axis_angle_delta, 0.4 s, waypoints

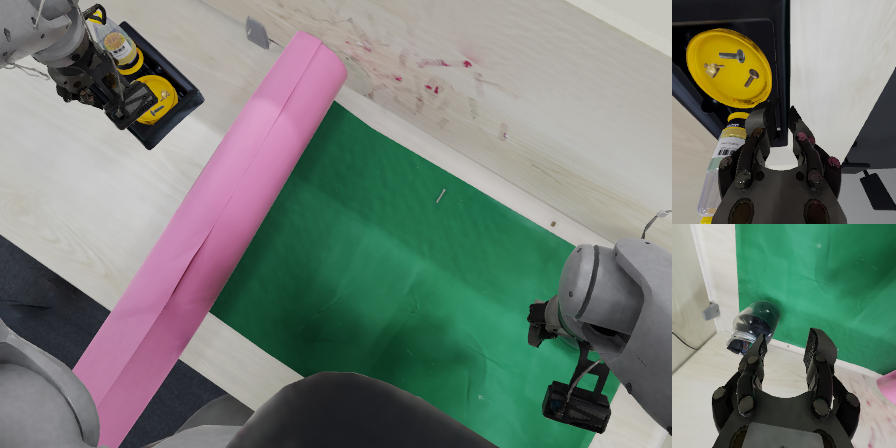R 411 -156 195, 0 -12 -99, -31 95 -12, 53. L 348 595 160, 1 0 -100, -98 20 -1, 12. Camera 175 44 1019, 23 15 -96, 56 -83 0

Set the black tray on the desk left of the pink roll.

right position: 0.0 0.0 0.0; rotation: -0.25 -0.39 -0.89 0.1; gripper: 5.4
left position: -0.2 1.0 -9.9; rotation: -0.07 0.26 0.96 1.6; gripper: 0.0
